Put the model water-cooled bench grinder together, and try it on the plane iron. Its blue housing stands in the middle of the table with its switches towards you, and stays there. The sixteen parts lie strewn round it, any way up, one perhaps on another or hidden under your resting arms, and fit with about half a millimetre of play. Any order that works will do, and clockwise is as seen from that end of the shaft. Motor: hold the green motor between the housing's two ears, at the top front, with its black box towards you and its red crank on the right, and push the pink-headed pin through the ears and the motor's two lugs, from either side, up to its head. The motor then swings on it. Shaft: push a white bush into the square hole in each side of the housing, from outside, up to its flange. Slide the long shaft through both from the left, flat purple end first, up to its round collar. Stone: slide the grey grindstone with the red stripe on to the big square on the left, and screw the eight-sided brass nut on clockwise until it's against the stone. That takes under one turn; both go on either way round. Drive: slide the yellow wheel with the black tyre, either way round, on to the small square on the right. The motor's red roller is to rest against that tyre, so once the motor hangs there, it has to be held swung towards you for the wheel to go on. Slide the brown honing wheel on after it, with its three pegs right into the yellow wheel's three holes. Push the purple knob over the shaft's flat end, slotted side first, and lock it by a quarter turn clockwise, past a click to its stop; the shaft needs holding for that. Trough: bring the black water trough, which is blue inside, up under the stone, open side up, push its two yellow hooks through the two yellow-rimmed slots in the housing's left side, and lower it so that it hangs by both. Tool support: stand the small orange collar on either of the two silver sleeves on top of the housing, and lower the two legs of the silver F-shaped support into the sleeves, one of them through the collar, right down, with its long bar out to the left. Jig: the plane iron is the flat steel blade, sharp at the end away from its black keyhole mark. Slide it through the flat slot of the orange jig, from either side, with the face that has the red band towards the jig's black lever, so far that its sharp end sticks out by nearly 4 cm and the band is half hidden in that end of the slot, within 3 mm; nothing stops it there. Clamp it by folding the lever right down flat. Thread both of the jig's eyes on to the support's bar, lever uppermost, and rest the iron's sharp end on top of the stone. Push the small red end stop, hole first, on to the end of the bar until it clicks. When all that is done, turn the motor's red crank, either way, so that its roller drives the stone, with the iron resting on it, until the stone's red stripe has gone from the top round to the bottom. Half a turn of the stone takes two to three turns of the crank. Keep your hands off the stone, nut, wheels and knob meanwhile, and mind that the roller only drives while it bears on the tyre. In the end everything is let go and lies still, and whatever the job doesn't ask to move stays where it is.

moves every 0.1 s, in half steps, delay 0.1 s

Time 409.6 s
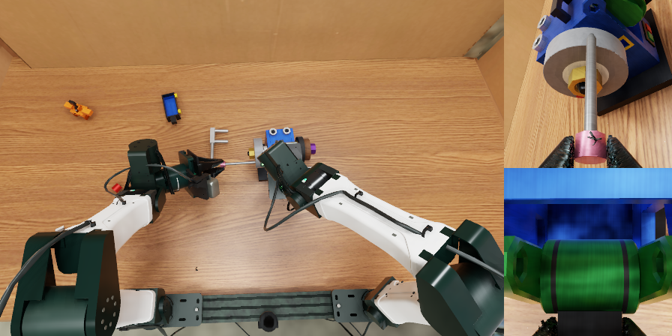C568 R521678311496592540600500508026 L483668318585534541505572431015

R498500506 L517512500496494501490
R499502504 L515514499494496500490
L515514499492496499490
L515512501494496500490
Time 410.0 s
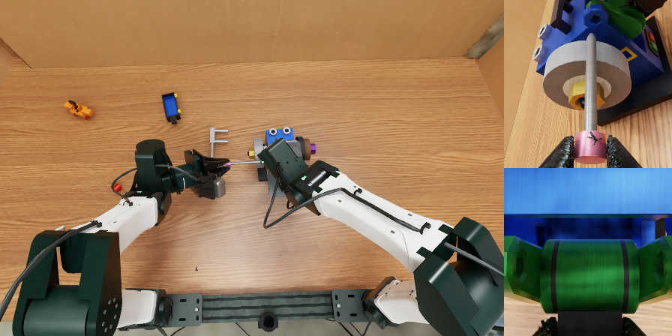C568 R521678312496592540600500508026 L486667318585533541505572431015

L513512500494496500490
L506514500494496500490
L503514499496496501490
L501514498496496501490
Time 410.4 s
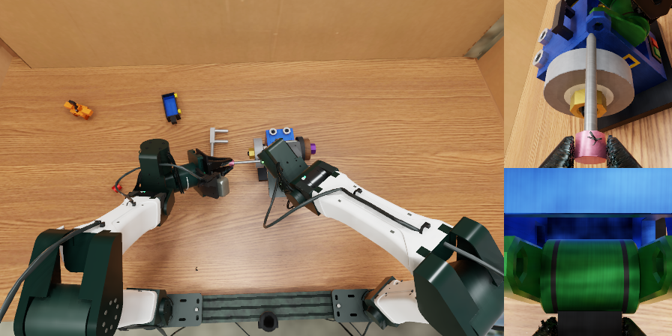C568 R521678312496592540600500508026 L488667319585533541506572431015

L501514498
L501512498
L501510498
L500506500
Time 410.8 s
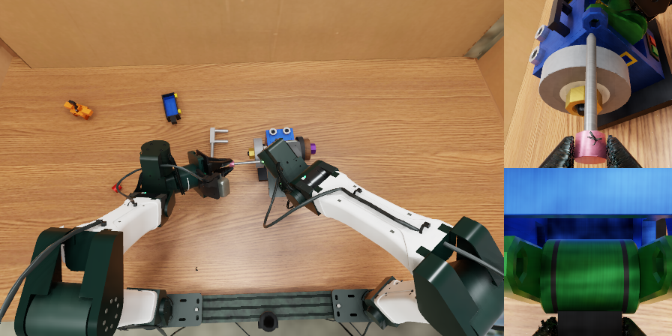C568 R521678312496592540600500508026 L488668318584534542506571430015

hold
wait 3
L501500498
L503498497
L501498496
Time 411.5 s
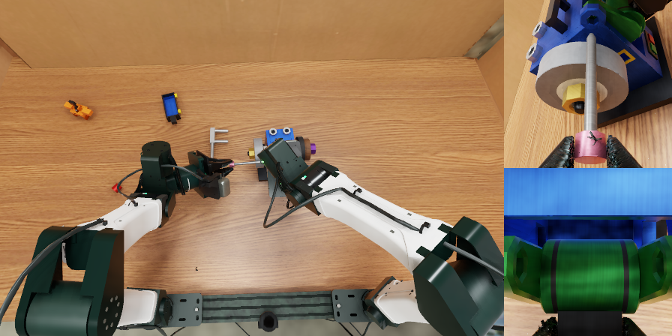C568 R521678312496592540600500508026 L488669318584534542507571429015

hold
L500496500
L500496500
L500494500
L500494500
L500496500
L500494500
L500496500
L500496500
L500496500
L500496500
L500494500
L500496500
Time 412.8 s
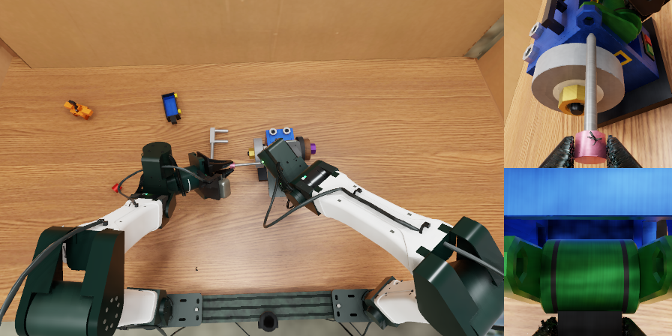C568 R521678312496592540600501508026 L488669318584534542507570429015

hold
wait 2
L504500501
L508500501
L510500501
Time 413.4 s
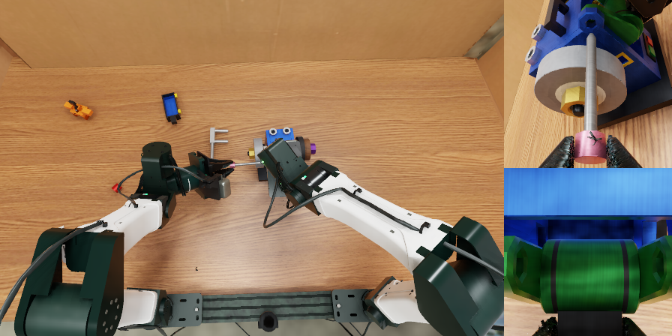C568 R521678312496592540600501508026 L488669318584534542507571430015

L509500503
L508502503
L506502502
L505504504
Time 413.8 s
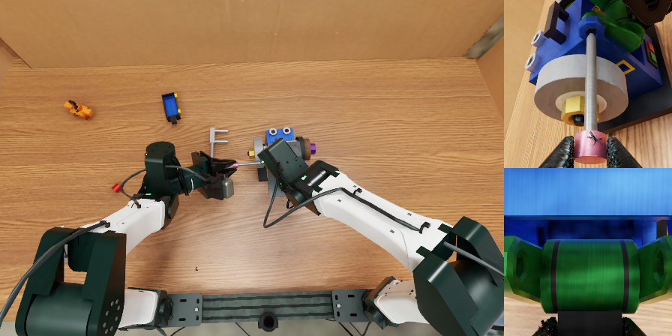C568 R521678312496592540600501508026 L490668318584534542506571430015

L503504503
L506504502
L506506502
L506506502
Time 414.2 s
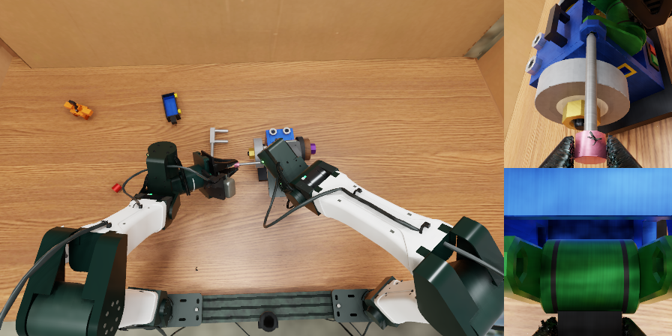C568 R521678312496592540600501508026 L491668318584534542506571430015

L506506502
L506506502
L506506502
L506504502
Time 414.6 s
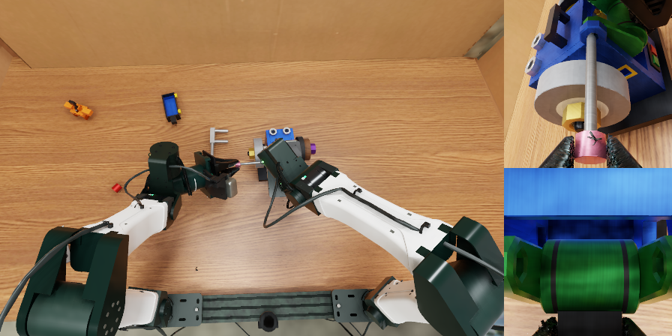C568 R521678312496592540600501508026 L492668318584534543507571430015

L508506501
L506504502
L506504502
L504504501
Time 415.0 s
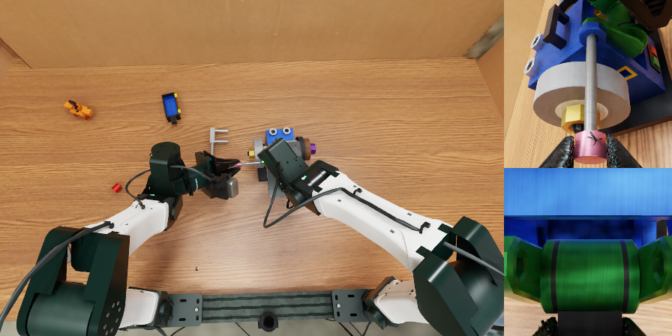C568 R521678312496592540600501508026 L492668318583535543507571430014

L504504501
L504504501
L504504501
L504504501
L504504501
hold
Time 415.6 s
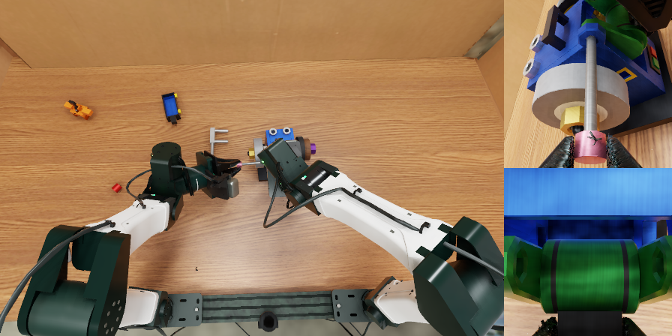C568 R521678312496592540600501508026 L492668318584534543507571430015

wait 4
L504500501
L506500502
L506502502
L508502501
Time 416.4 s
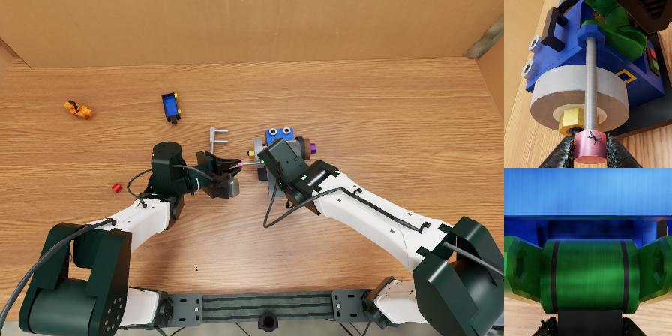C568 R521678312496592540600501508026 L493668318584534542507571430015

L508502501
L508502501
L508502501
L515502501
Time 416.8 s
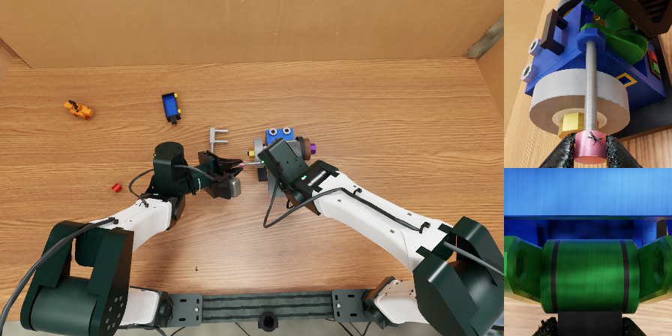C568 R521678312496592540600501508026 L494668318584534542507571430015

L521502501
L523502501
L523502501
L523504501
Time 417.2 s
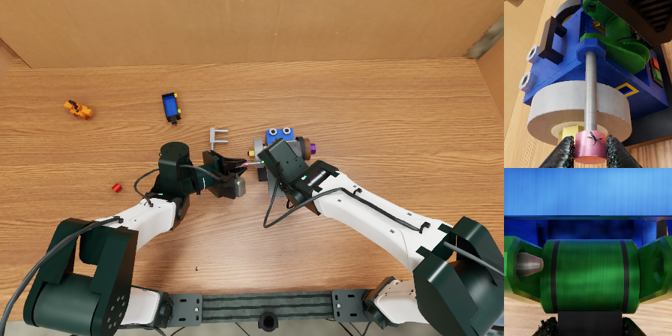C568 R521678312496592540600501508026 L497668319584534542506571430015

L523504501
L523504501
L523504501
L523504501
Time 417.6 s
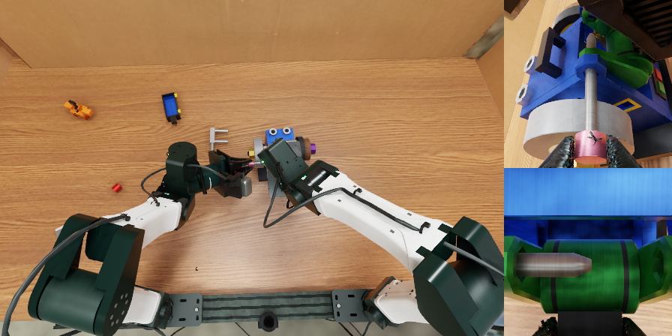C568 R521678312496592540600501508026 L500668319584534542506571430015

L523504501
L518504502
L515504501
L512504502
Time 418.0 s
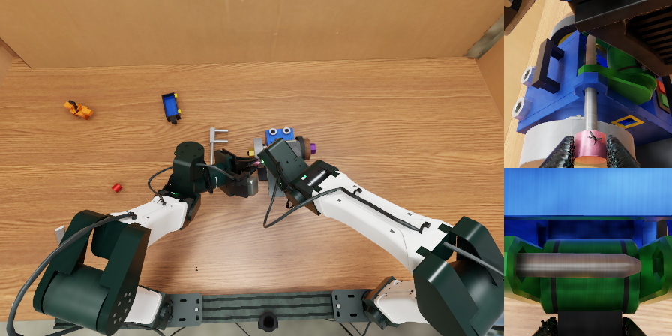C568 R521678312496592540600501508026 L503668319584534542506571430015

L512504502
L512504502
L512504502
L512504502
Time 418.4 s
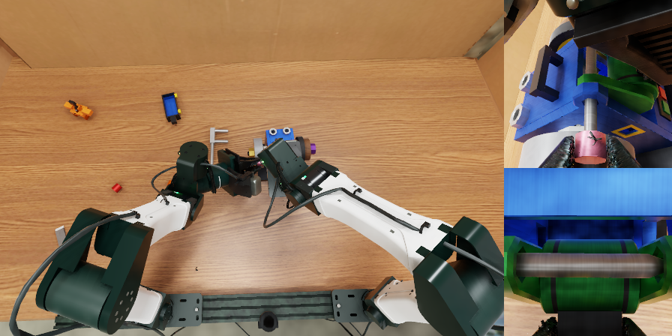C568 R521678312496592540600501508026 L505668319584534542506571430015

L512504502
L513504500
L515504501
L515504501
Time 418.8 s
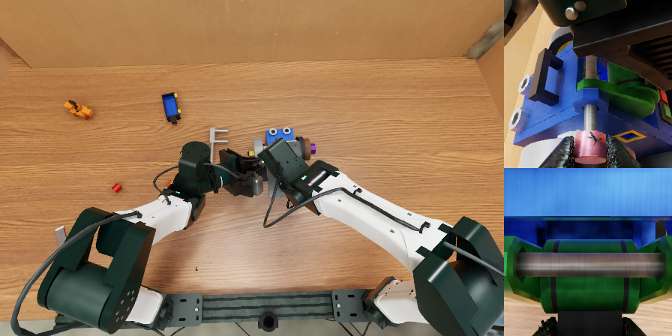C568 R521678312496592540600500508026 L506668319584534542506571430015

L514504503
L514504503
L515504501
L515504501
L512504502
L512504502
L515504501
L515504501
L512504502
L512504502
L514504503
L513504500
R500500500500500500514 L512504502
R500500500500500500514 L512504502
R500500500500500500512 L513504500
L508504501
L506504502
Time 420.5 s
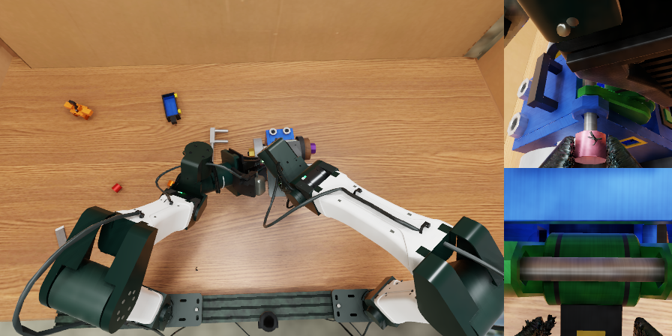C568 R521678313496591540600501508039 L508668320584534542506571430014

L502506501
R500492494 L500504500
R498482487 L498504499
R499474485 L497504501
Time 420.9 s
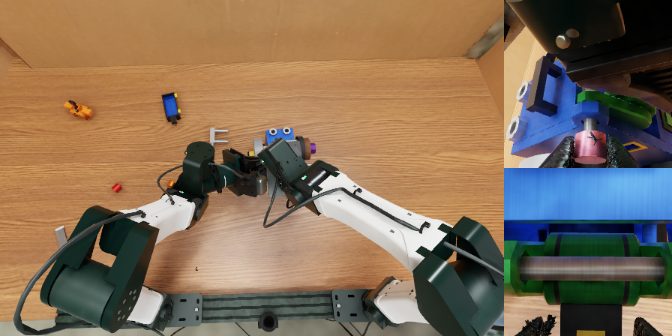C568 R521678312496592540600500508039 L508668320584534542506571430014

R498464487 L497504501
R496438480 L498504499
R498418470 L498504499
R496404469507500504500 L498504499
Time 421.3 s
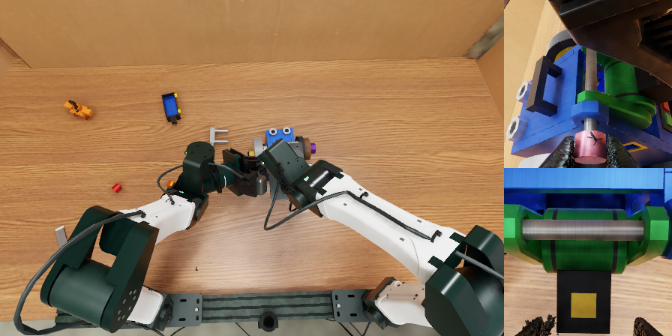C568 R522674309498593537600499509039 L508668320584534542506571430014

R497398472507502504500 L498504499
R500432483508502503500
R499464496508504503500
R504488499
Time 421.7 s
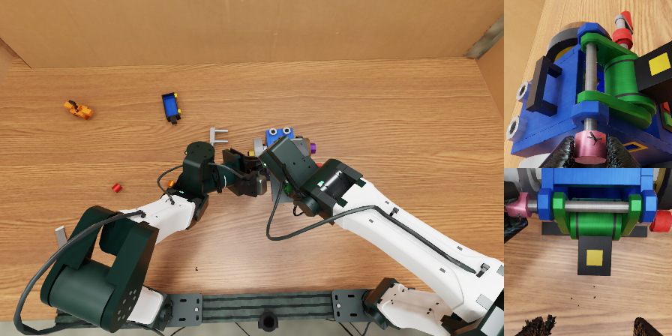C568 R521660304495592539599501510039 L508668320584534542506571430014

R505494498
R505494498
R505494498
R506494500
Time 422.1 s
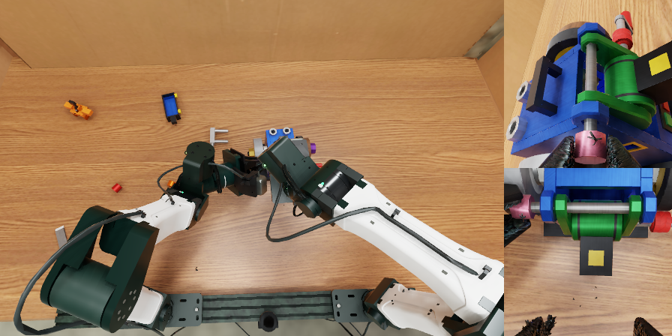C568 R521660304495592540600501510039 L508668320584534542506571430014

R504494499
R503494499
hold
hold
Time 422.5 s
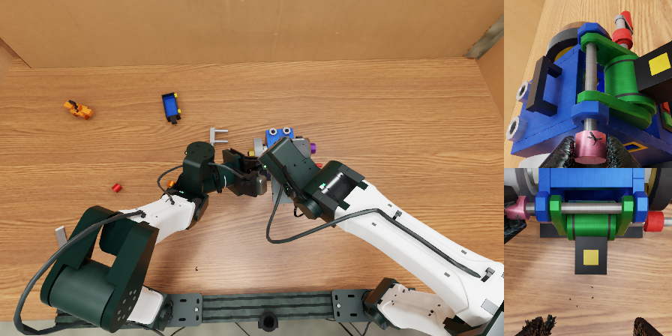C568 R522659304496591541600500508039 L508668320584534542506571430014

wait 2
L502502501
L506502500
L508502501
L510502501
L512502502
L514502503
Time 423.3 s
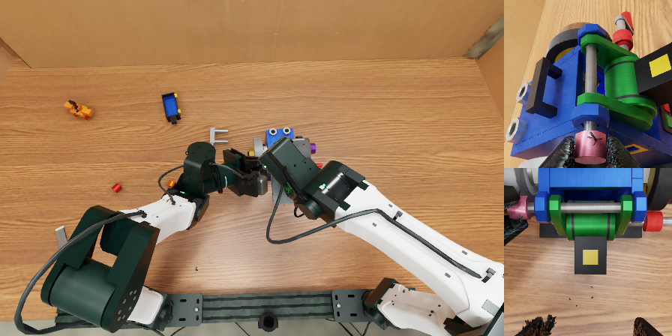C568 R522659304496591541600500508039 L509668320584534542507571430014

L516502501
L516502503
L514504503
L510502501
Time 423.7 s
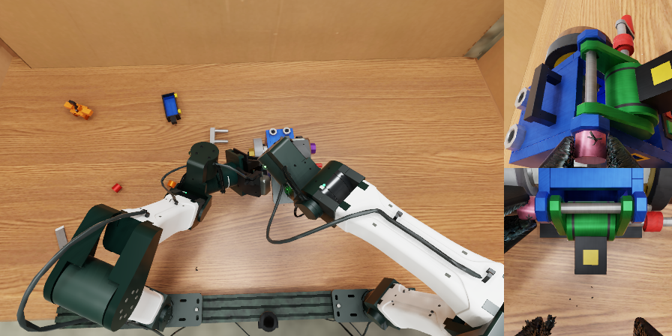C568 R522659304496591541600500508039 L510668320584534542507571430014

L505504504
L501504504498500499490
L501502504
L501504504
L501504504
L501504504
L501504504
L501504504
L500504506
L501504504
L501504504
L500504506
L501504504
L501504504
L500504506
L500504506498500499514
L501504504498500499514
L501502504500500500511
L497494509
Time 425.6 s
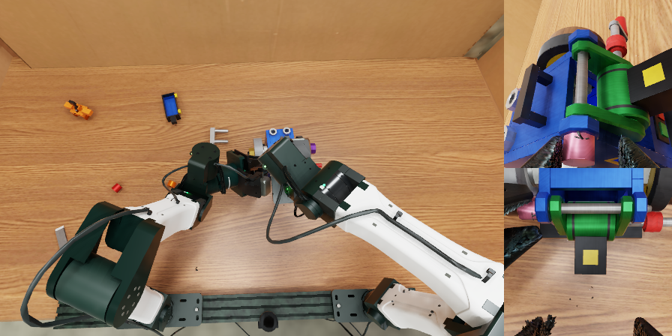C568 R522659304496591541600500508039 L511670319585534541506570429026

L497494509
L497494509
L484490503
L472488497
L461482491
L455480484
L455476483507500498500
L469476485507502498500
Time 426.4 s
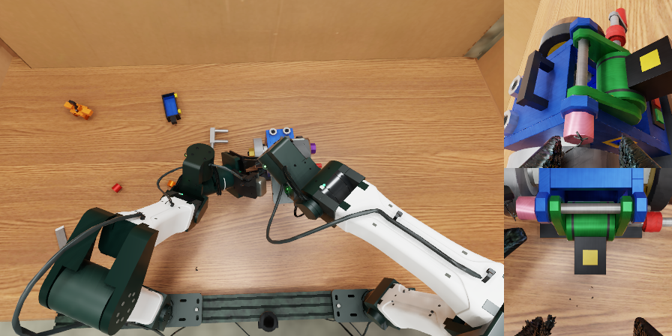C568 R522659304496591541600500508039 L507670318583536542507569428027

L475466492511504498500
L478454497515504494500
L477450494516504495500
L479452493515504494500
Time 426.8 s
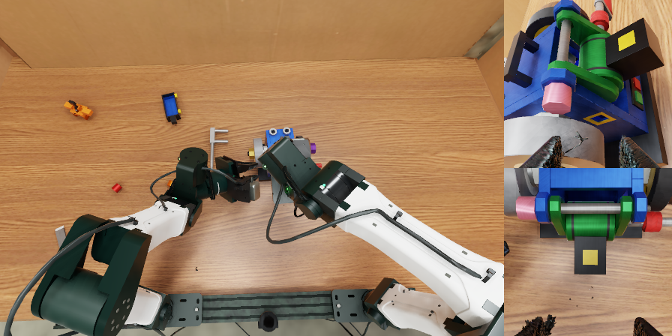C568 R522659304496591541600500508039 L503672316582538542507567426027

L479452493515506494500
L479452495515506494500
L485456495515506494500
L491456497516506495500
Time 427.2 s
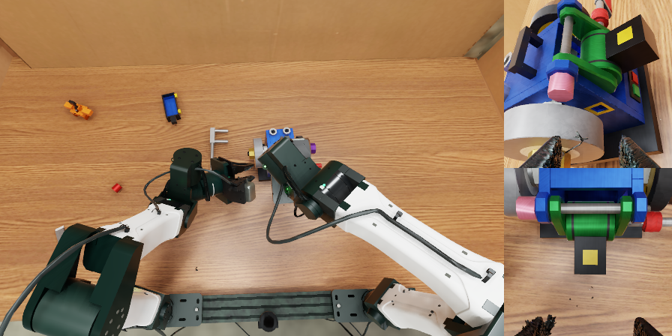C568 R522659304496591541600500508039 L501670315582538542507566426027

L492460497515506494500
L494460500515504494500
L494462500515504494500
L494460500515504494500
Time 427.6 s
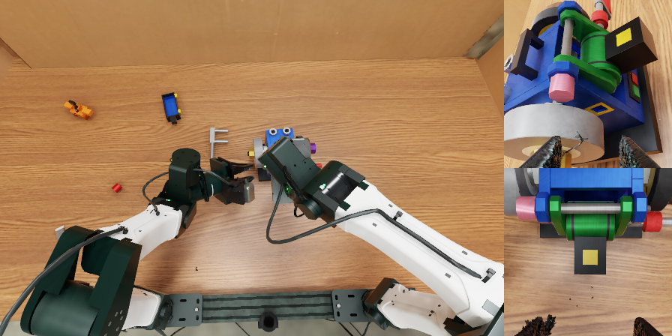C568 R522659304496591541600500508039 L500670314583538542507567426027

L496466501514504496500
L497478501510504497500
L500492500
L499496502
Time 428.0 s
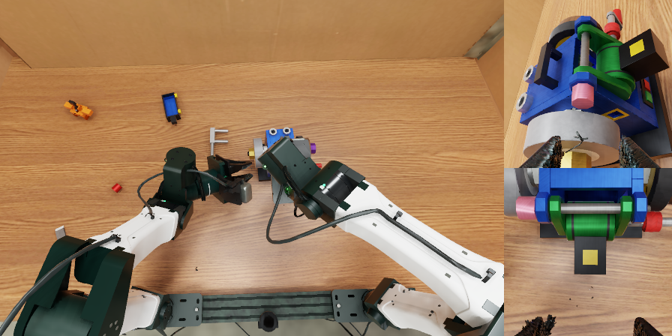C568 R522659304496591541600500508039 L500666314584534542507571430027

hold
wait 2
L495500502497494501500
L490500503494492500500
L477498507487482500500
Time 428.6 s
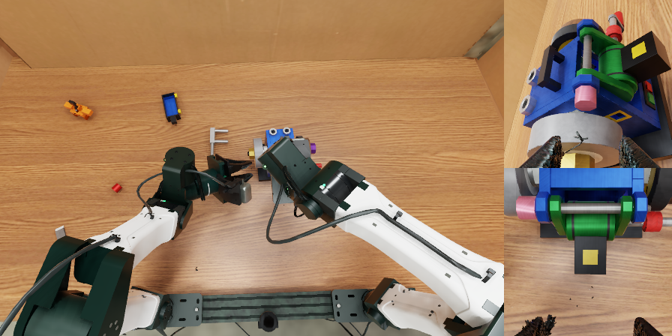C568 R522659304496591541600500508039 L500665314585533542507572430027

L465500509482472498500
L452500511476462496500
L445502513470456496500
L440506513468452493500
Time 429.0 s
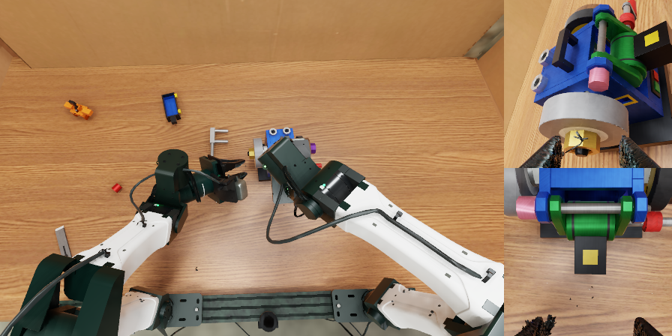C568 R522659304496591541600501508039 L496663315581534548514568428027

L438506515469450491500
L439514523467448491505
L441516530468446489505
L445522544470446490500
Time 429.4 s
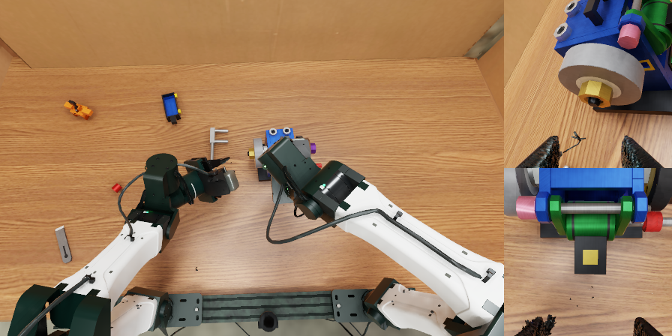C568 R522659304496591541600501508039 L486663317569540560535555424030

L448524554472444488500
L447526562473444486500
L447526573475442485500
L446516579480442485500
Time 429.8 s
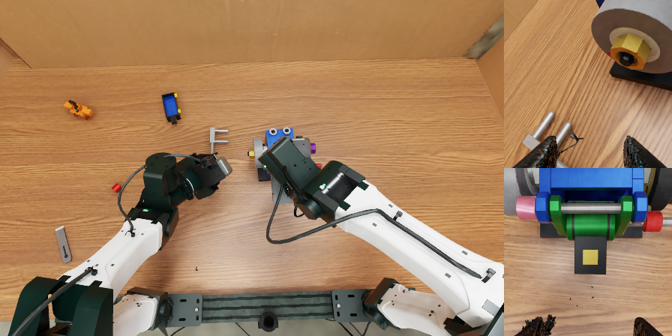C568 R522659304496591541600501508039 L479668322555546569555542428032

L446514579482442483500
L442516575485442482500
L440516575487440483500
L440518570489440483505
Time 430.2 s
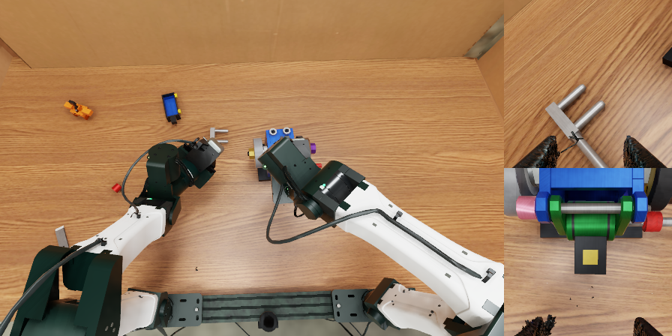C568 R522659304496591541600501508039 L473671331542549576572533439032

L439518568491440482505
L437520565492440480500
L436522563492438480500
L435520560496438482500
